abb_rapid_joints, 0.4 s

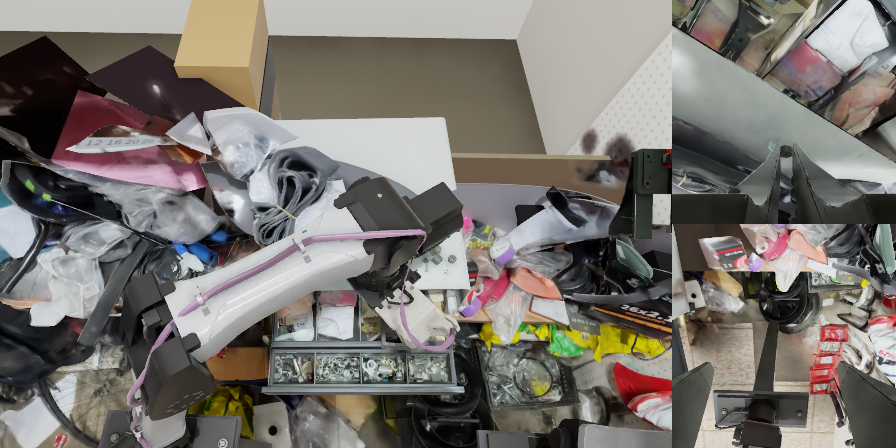R joints -10 85 111 -87 -6 -11, 273 -347 1467, 49 2 -87, 4 -100 -1, 87. L joints -56 113 110 -85 -2 81, 243 21 1327, 6 -3 -100, -68 73 -6, 8. Camera -8 46 1953, 47 2 -88, 5 -100 1
T_ROB_R: MoveAbsJ [-10.2,84.8,110.6,-87.4,-6.2,-10.7], vmax, fine, tool0;
T_ROB_R: g_MoveTo 87.0;
T_ROB_L: MoveAbsJ [-56.4,112.5,110.3,-84.8,-1.9,81.0], vmax, fine, tool0;
T_ROB_L: g_MoveTo 7.9;

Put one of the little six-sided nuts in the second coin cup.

T_ROB_L: MoveAbsJ [-56.4,113.5,113.7,-87.4,-1.3,80.9], vmax, fine, tool0;
T_ROB_L: g_MoveTo 1.1;
